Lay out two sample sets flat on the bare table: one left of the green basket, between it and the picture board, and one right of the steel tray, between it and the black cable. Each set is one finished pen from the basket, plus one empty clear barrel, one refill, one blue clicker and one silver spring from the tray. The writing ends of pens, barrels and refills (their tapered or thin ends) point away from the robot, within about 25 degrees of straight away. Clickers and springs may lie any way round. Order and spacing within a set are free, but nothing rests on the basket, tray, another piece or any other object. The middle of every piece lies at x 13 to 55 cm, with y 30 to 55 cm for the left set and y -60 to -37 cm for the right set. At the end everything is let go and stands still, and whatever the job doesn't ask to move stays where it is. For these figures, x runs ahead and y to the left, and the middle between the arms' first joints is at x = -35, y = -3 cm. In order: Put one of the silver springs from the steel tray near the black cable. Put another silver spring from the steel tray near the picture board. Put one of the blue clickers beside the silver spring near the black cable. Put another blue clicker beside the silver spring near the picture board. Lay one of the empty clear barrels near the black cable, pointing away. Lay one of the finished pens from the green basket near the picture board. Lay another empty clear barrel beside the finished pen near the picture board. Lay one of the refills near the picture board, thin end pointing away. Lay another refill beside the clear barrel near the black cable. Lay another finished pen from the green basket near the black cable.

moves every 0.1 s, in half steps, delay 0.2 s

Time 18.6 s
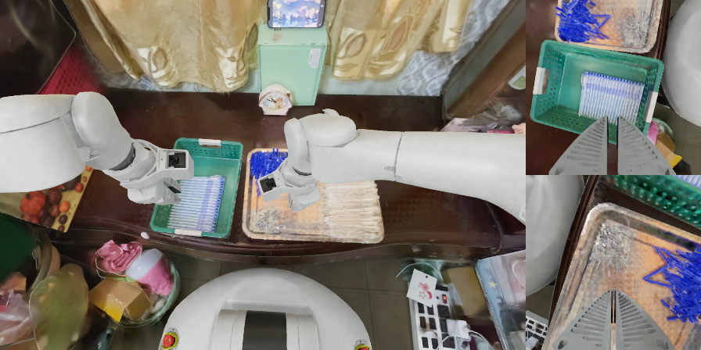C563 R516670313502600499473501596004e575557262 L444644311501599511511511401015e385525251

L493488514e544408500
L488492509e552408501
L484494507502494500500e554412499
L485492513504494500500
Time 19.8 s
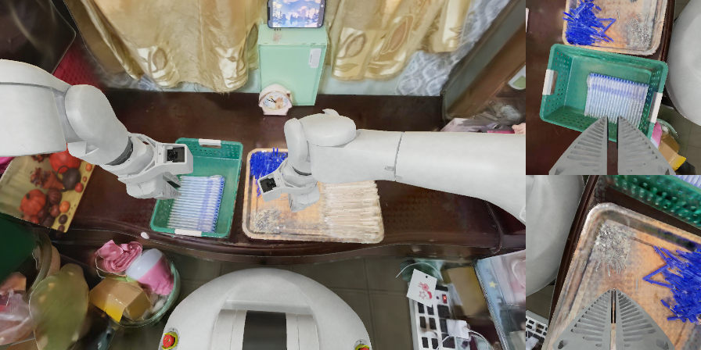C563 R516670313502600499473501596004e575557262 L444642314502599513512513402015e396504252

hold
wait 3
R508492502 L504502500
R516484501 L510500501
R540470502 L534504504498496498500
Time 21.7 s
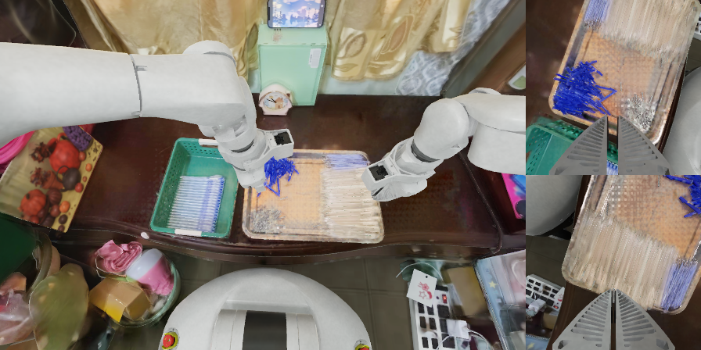C563 R575660317504600505474497596004e607546240 L498655323511599505529502404015e436521272

R629530507 L560556495494496496500
R624544499502500498500 L534538496
R622550497 L516526497
R606552494500498498500 L504514498
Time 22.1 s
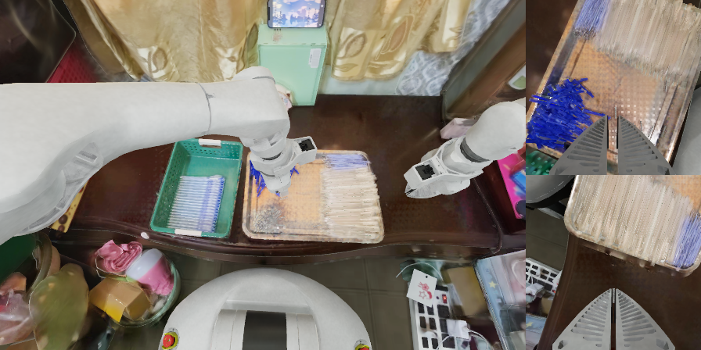C563 R600663320505600508474493596004e611548234 L512666323513599503534498406015e450532272

R586552493 L500506498
R552544495
R530538492
R510526493
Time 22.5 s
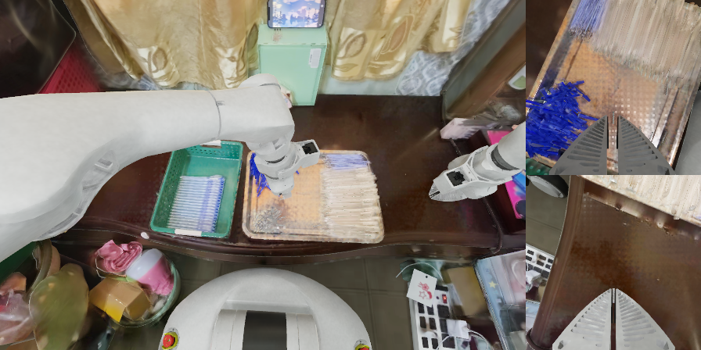C563 R619671321506599509474492596004e610554234 L513668323513599502534498406015e452534272

R500518494
R496512496
R496508496
R496506496500500500514
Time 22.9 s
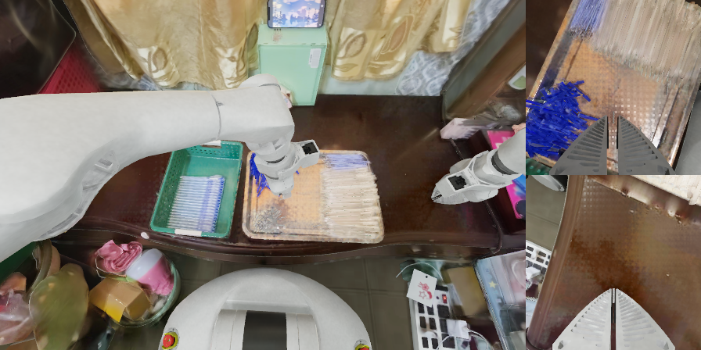C563 R622675321506599509474493596004e608557236 L513669323513599502534498406015e452534272

R496504496500500500511
R500502498500500500506
hold
hold
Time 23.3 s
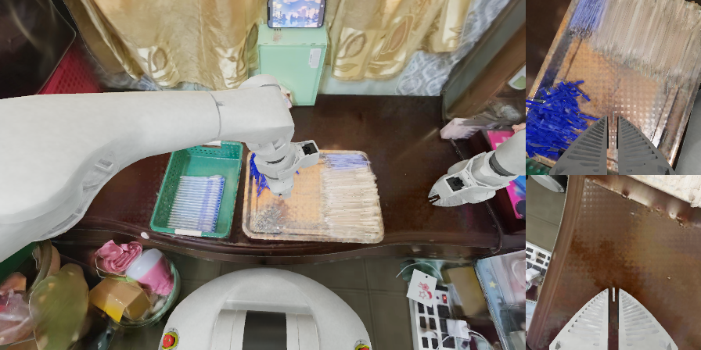C563 R622676320506599509474493596014e608557236 L513669323513599502533498406015e452534272

hold
R500488498
R500472498
R504460498
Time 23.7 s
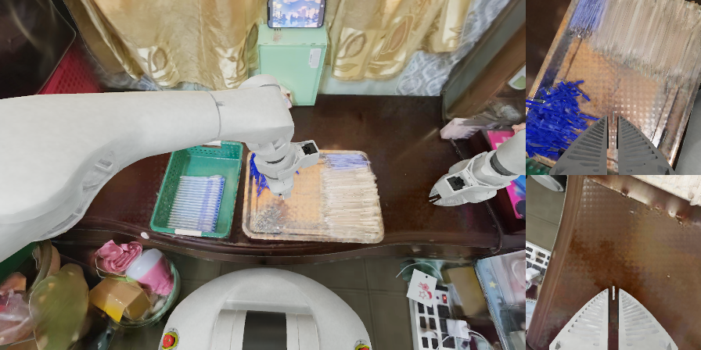C563 R622676320506599509474493596014e608557235 L513669323513599502533498406015e452534272

R506460500
R508474502
R508490502
R508498498
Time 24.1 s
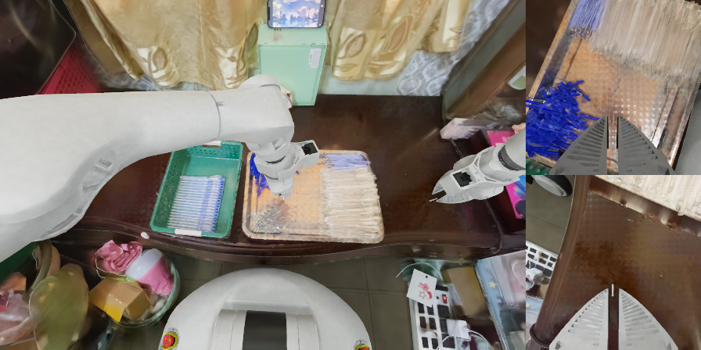C563 R621669320505599509473493596014e610554234 L513669323513599502533498406015e452534272

R508498498
R508500498
R508500498
R506500498
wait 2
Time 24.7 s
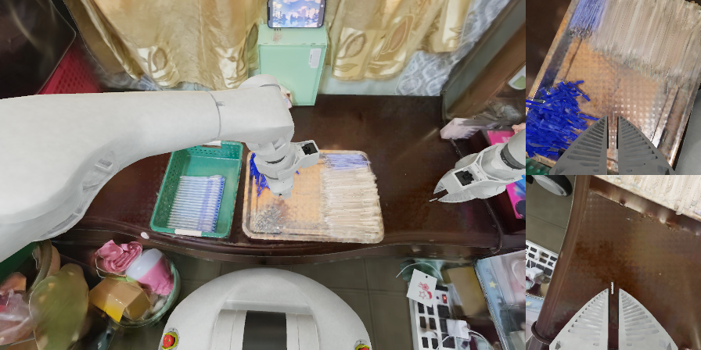C563 R621669320505599509474493596014e610553234 L513669323513599502533498406015e452535272

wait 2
L502508500
L504514500
L506520502
L506522502
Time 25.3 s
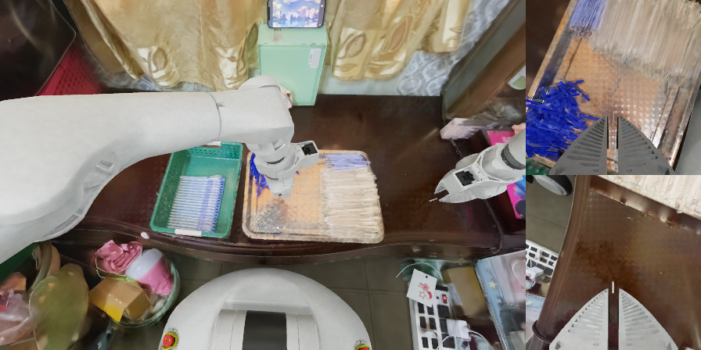C563 R622669320506599509474493596014e610553234 L513669323513599502534498406015e452535272

L506520502
L504514500
L502512500
L502512502
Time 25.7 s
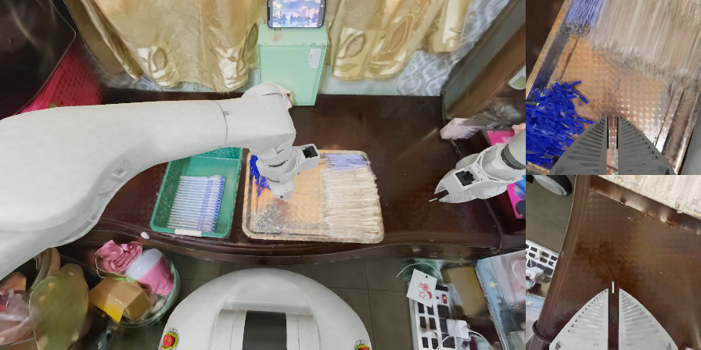C563 R622669320506599509474493596014e610553234 L514673323513599502534497406015e455538272

L502514502
L502510502
L500508500
L500506502
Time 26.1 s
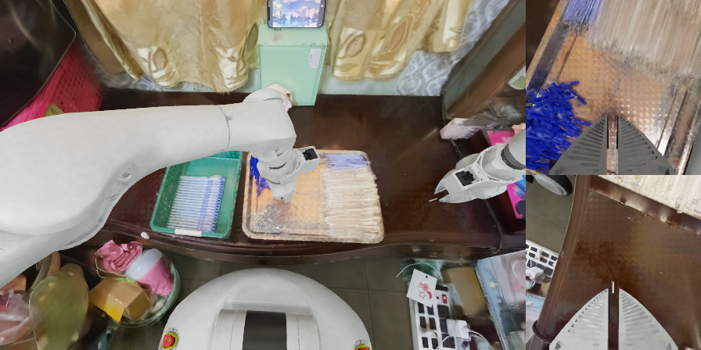C563 R622669320506599509474493596014e610553234 L514675323513599502534497406015e455539272

L500506502
L500506502
L502504502
hold
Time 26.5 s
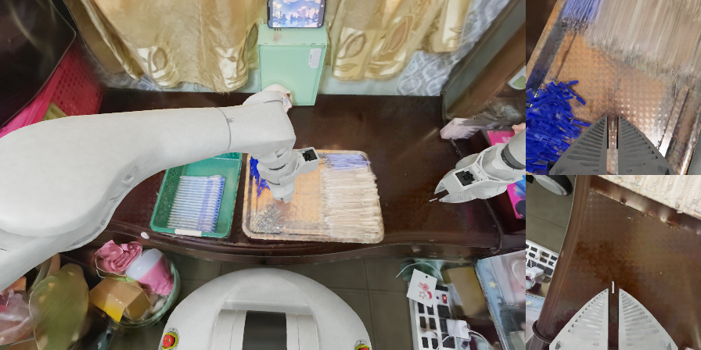C563 R622669320506599509474493596014e610553234 L514676323513599502534497406015e456540271

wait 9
L500502500
L500502500502502500495
L502502502502502500495
L500502502500500500495
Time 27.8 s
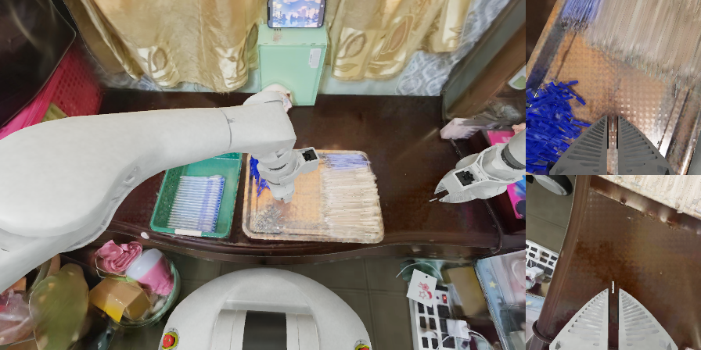C563 R622669320506599509474493596014e610553234 L514676323513599502534497406014e456540271

L500498504500500500495
L500498502500500500495
hold
hold
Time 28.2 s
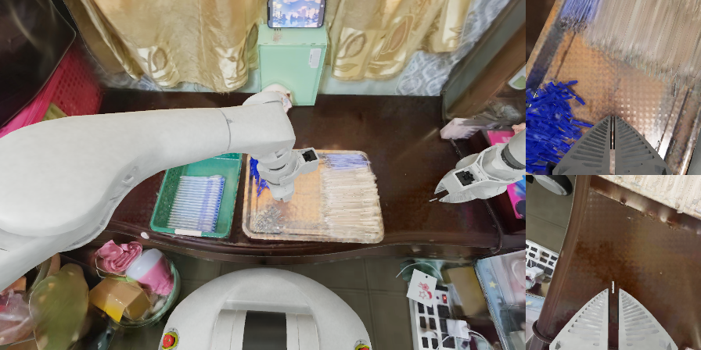C563 R622669320506599509474493596014e610553234 L514676323513599502533497406003e456540272

hold
L500492504502500500508
L500486502
L488468501
L474452501
L480464505
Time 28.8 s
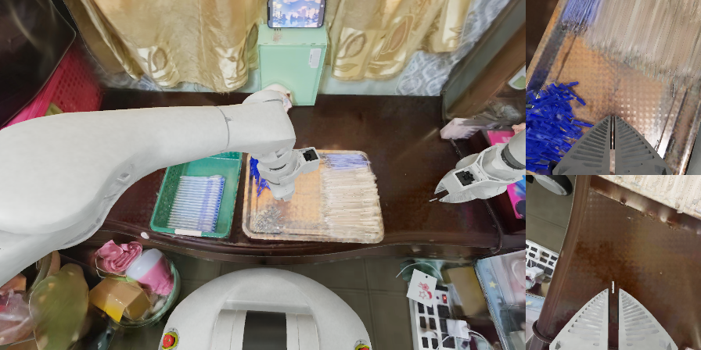C563 R622669320506599509474493596014e610553234 L514674323513599502533498405003e454539272

L492484504
hold
hold
hold
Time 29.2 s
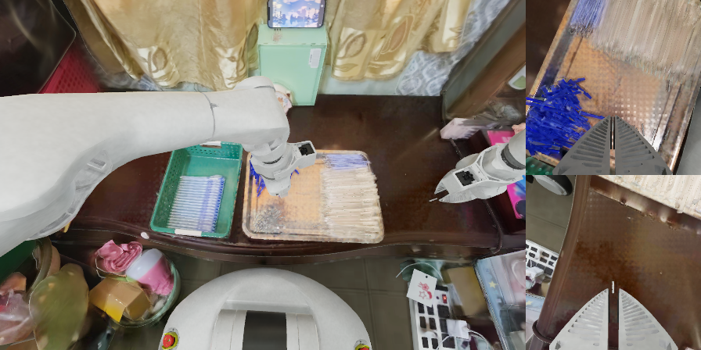C563 R622669320506599509474493596014e610553234 L511669323513599503533498406003e450534273

R492494502500496500500 L492488500
R482488503500494500500 L484478501
R454480505500486498500 L462456504
R434476508500478498500 L442440507500500502500
R405472513502470498500 L415430513502498504500
R386474512502464498500 L394428512502498506500
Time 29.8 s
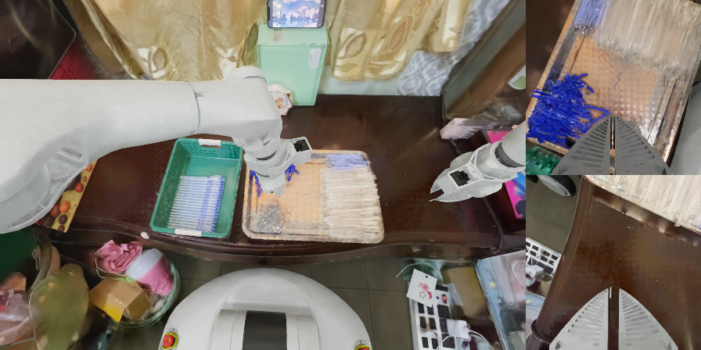C563 R616666320506599509467494594014e611551234 L507664323513599502533498405003e445529273

R373476515500460498500 L381440515
R375480515500460498500 L377454517502500504500
R371486515500458498500 L375474517502498504500
R365488515500458498500 L373484517502498504500
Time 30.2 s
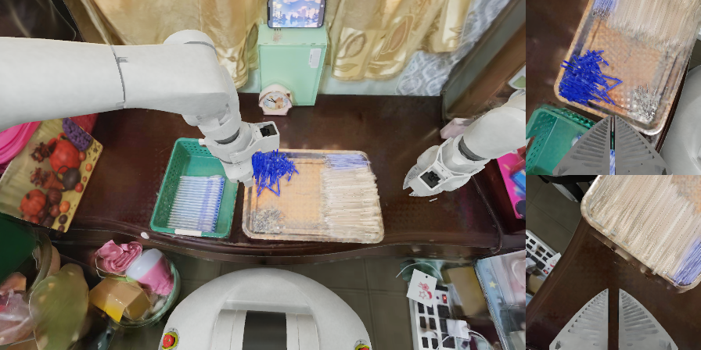C563 R594662322506599510445494583014e609547237 L486652324509600502533499406004e430519271

R365494515500458498500 L371492515502500504500
R365498513500456498500 L373494515502500504500
R362502510498456498500 L373494515502500504500
R362504508498456498500 L375494515504500504500
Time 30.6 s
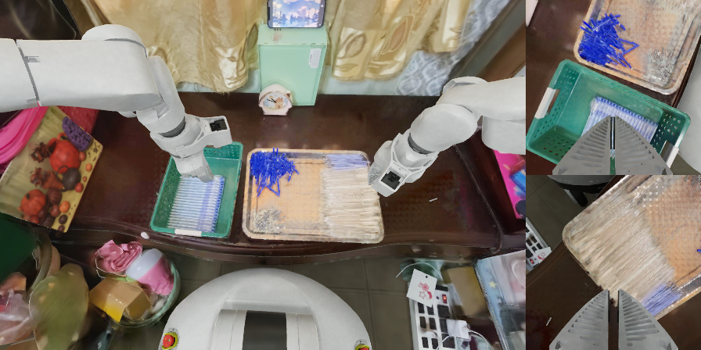C563 R569660326505599512424496565014e602545246 L459650327505600503533501406004e416514266

R364508507498456498500 L375494515504498504500
R364510505498458498500 L375496513
R364516505498458498500 L375508515502500504500
R364520505498456498500 L377518517
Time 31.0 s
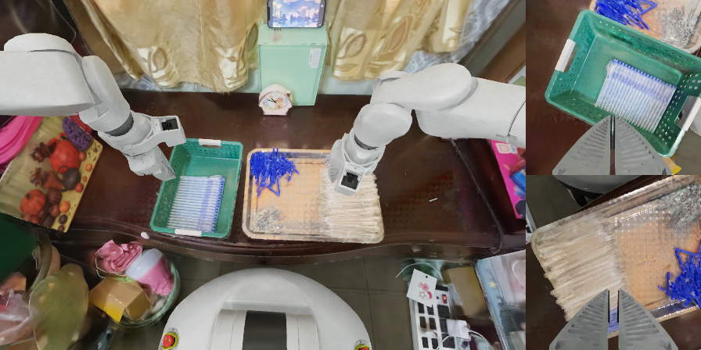C563 R544660329503599513408498540014e589545256 L432650329501600505533504406004e404513261

R370528503496458498500 L385538512502500504500
R376532501496462498500 L386552510
R400534495498470500500 L388568504500498504500
R419532492498476500500 L388574504
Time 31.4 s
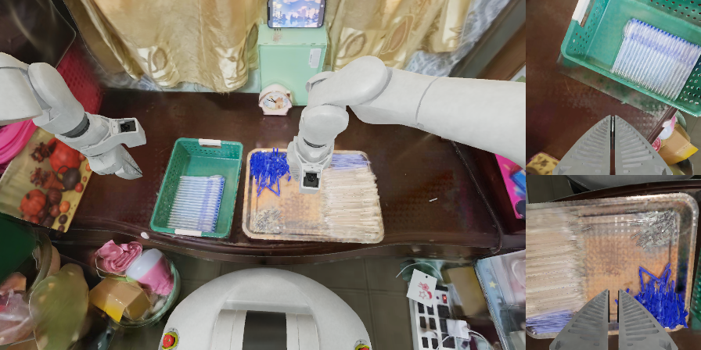C563 R519663332502599513401500513014e571550264 L408655332498600506533507406004e397517258

R454526493498488500500 L404574501498500504500
R471520492496494502500 L416572497
R488512493 L446558495498502504500
R492506492 L468546496
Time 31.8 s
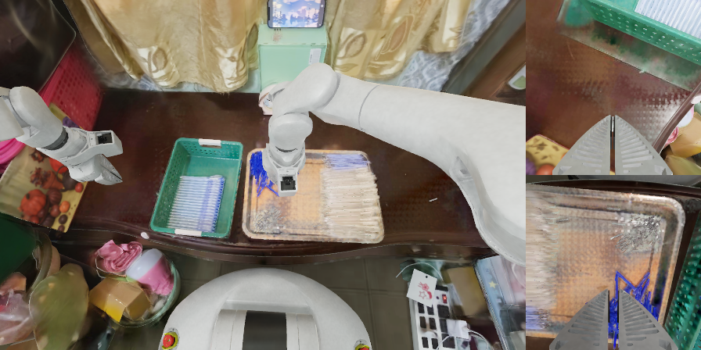C563 R507668332501599513400501500014e558555266 L387668334496600507534508406004e396527260

R492504492 L488528501
R492504492 L496518498
R492504492 L502508500
R492504492 L502504500
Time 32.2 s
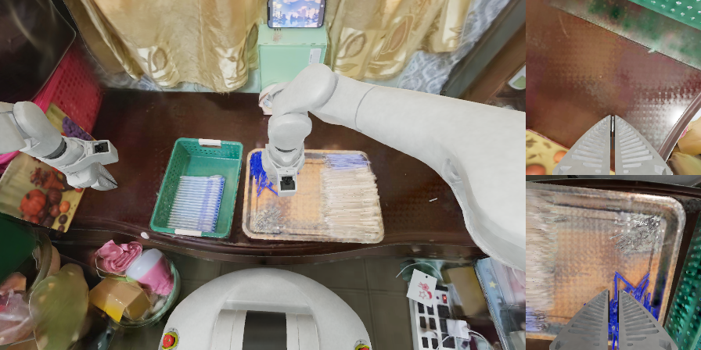C563 R507668332501599513400501500014e556556266 L381675333495600506534508406004e397534262

R496504494 L502502502502500500514
R498502496 L502502502502500500510
L500500500500500500505
L498500500
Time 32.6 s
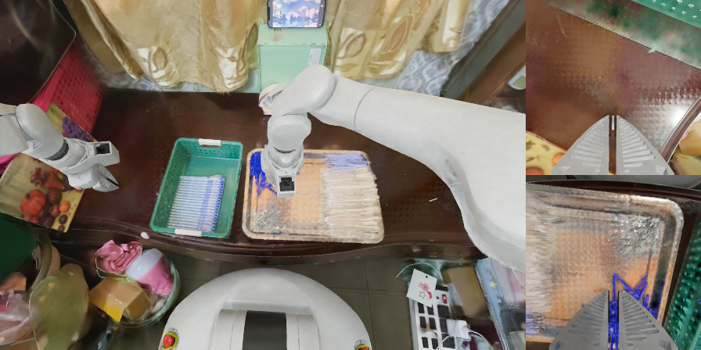C563 R506669331500599512400500499014e556556266 L382676333495600507533508406011e397534262

hold
hold
L502486500
L502472500
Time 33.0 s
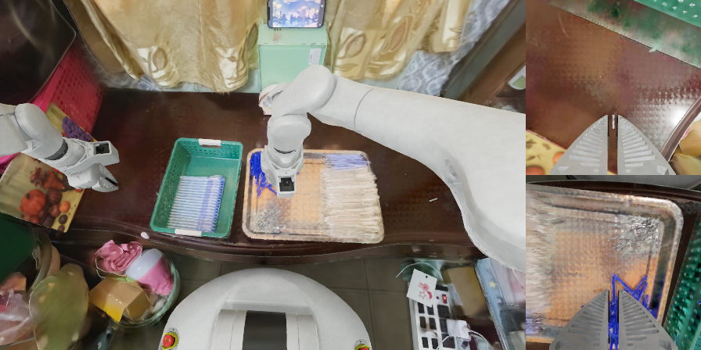C563 R506669331500599512400500499014e556556266 L381676334494600507534508406013e396534262

L496460500
L494458500
L494474502
L494490502
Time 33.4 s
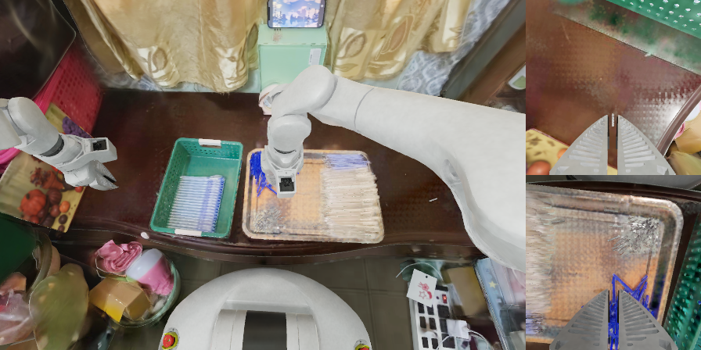C563 R506669331500599512400500499014e556556266 L382672333495600507533508406013e396531261

L494498498
L494498498
L494498498
L496500498
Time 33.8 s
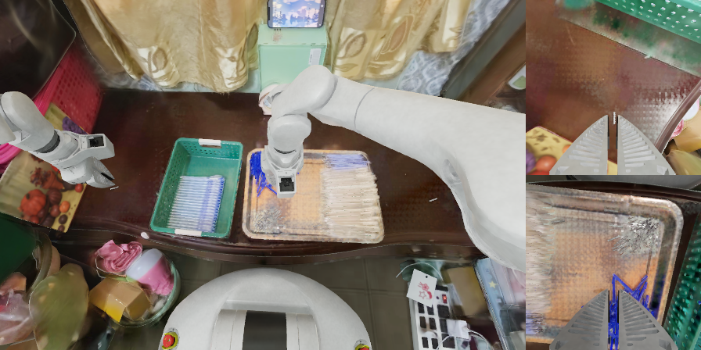C563 R506669331500599512400500499014e556556266 L382669334495600507533508406013e395529260

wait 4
R500508502
R500516502502498500500
R500522502
R502524502
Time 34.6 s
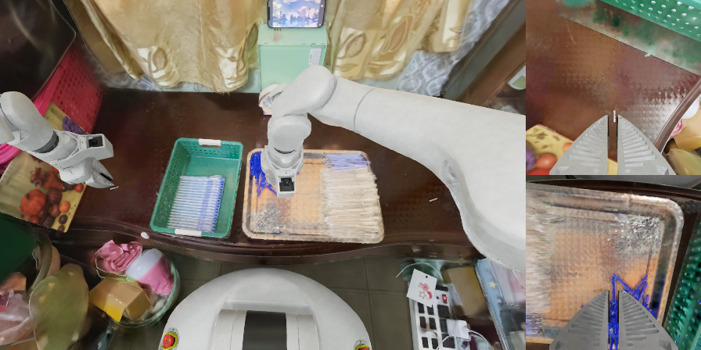C563 R506669331500599512400500499014e556557266 L382669333495600507534508406013e395529260

R506522504
R506516500498498498500
R504514498
R504514498
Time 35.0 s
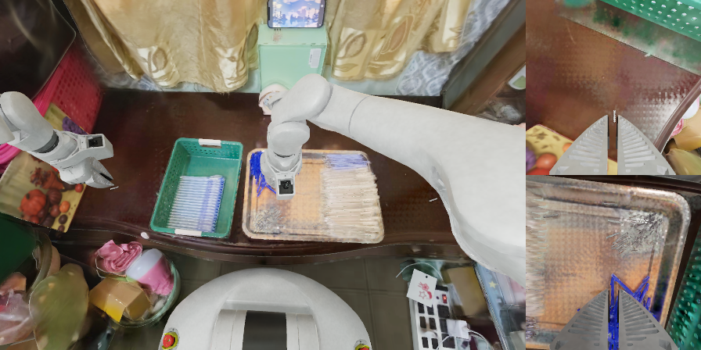C563 R506673332499599513400500498014e555559265 L382669333495600507534508406013e395529260

R504514498
R506510500
R504510500
R506510500
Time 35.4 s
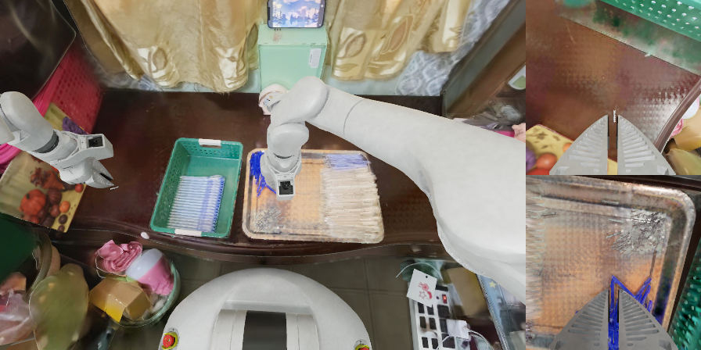C563 R506675332500599512400500498014e553561265 L382669333495600507534508406013e395529260

R504508498
R506508498
R506506498
R506504500
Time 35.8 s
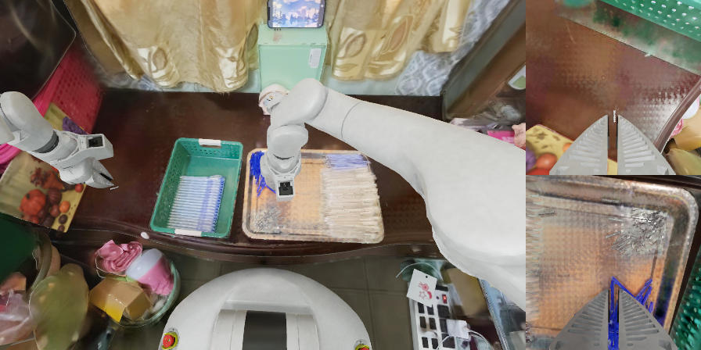C563 R506676332500599512400500498014e552562265 L382669333495600507534508406013e395529260

R504502500
R504502502
R504502500
R506502500
R504502500
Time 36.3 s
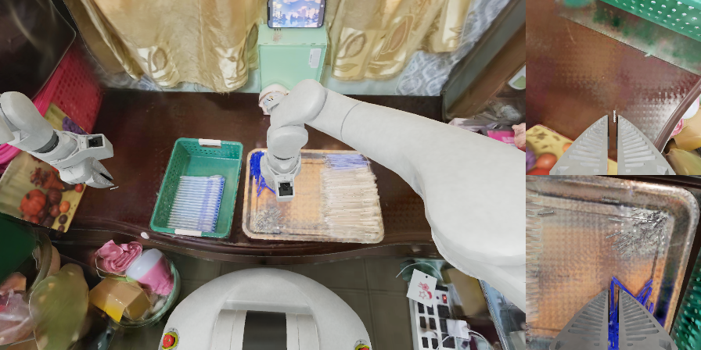C563 R506677332500599512400500498014e552563265 L382669333495600507534508406013e395529260

hold
hold
hold
R502502500
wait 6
R500502500502500500495
R500502500502500500495
R502502500500500500495
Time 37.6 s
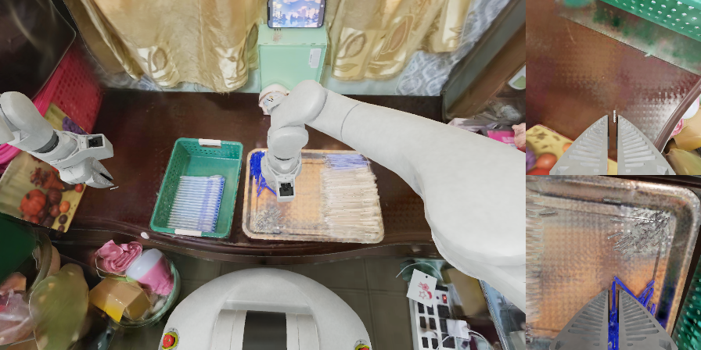C563 R506677332500599512400500498013e552563265 L382669333495600507534508406013e395529260

R500500500
R500500500
R500500500500500500505
R500500500500500500505
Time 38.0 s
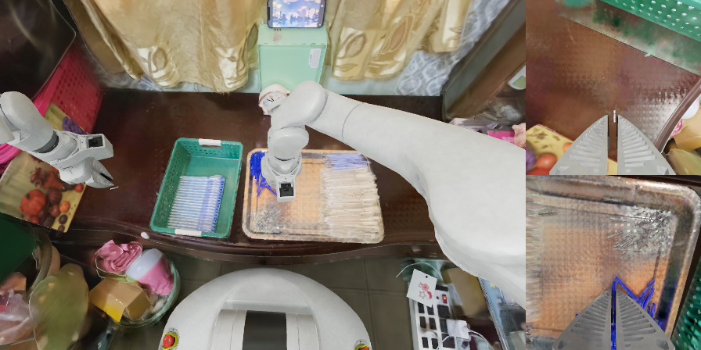C563 R506677332500599513400500498004e553562265 L382669333495600507534508406013e395529260

hold
R498500500500500500495
R498500498500500500495
R498494496
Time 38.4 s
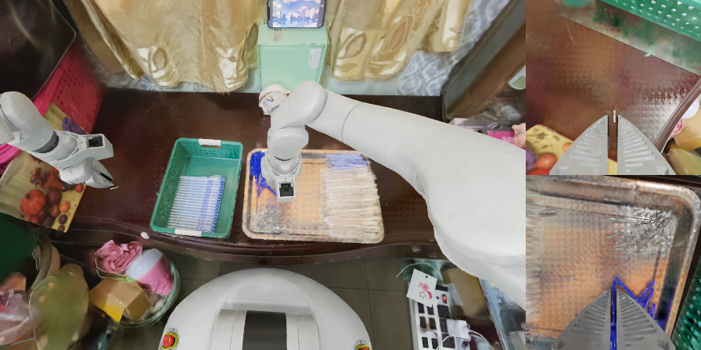C563 R506677332500599512400500498003e552562265 L382669333495600507534508406013e395529260

R500486498
R510466491
R519446489500500502508
R516456499
